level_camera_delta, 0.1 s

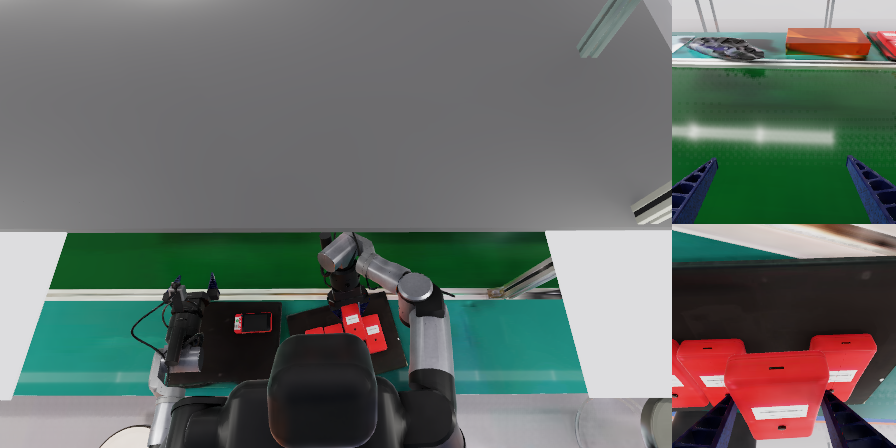R 51 1210 243, 10 91 -41, 97 0 24, 61. L -456 1163 359, -8 26 96, 100 0 8, 103. Camera 1281, 0 90 43, 100 0 0

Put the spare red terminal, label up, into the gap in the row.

R497513506500501499483 L500500500500500500500
